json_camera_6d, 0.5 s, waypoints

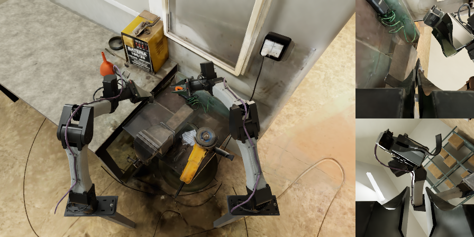R -21 -143 1034, -94 9 34, 17 96 21, 23. L -144 -119 1064, 83 -29 47, 36 -37 -86, 3. Camera 1065, 0 -51 -86
{"right": {"position": [-0.021, -0.143, 1.034], "rotation": [0.304, -0.255, 0.918, 0.168, 0.963, 0.212], "gripper": 0.023}, "left": {"position": [-0.144, -0.119, 1.064], "rotation": [-0.421, -0.883, 0.209, 0.358, -0.374, -0.855], "gripper": 0.003}}

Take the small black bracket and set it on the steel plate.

{"right": {"position": [-0.013, -0.145, 1.013], "rotation": [0.290, -0.256, 0.922, 0.183, 0.961, 0.209], "gripper": 0.023}, "left": {"position": [-0.157, -0.052, 1.141], "rotation": [-0.214, -0.971, 0.102, 0.848, -0.237, -0.474], "gripper": 0.000}}
